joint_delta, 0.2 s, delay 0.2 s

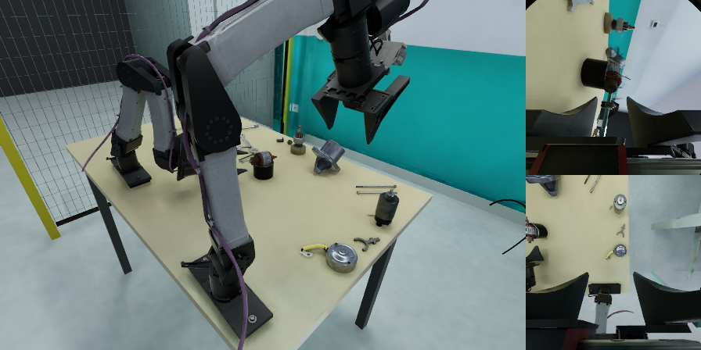R joints -11 85 111 -87 -4 -10, 274 -355 318, 48 -1 -88, 1 -100 2, 87. L joints -64 118 25 78 -58 -108, 282 24 74, 99 -8 -13, 14 9 99, 57. Camera -177 -644 529, 53 66 -53, 78 -63 0

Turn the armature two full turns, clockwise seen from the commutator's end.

R500500500500500500501 L528519520515527518499
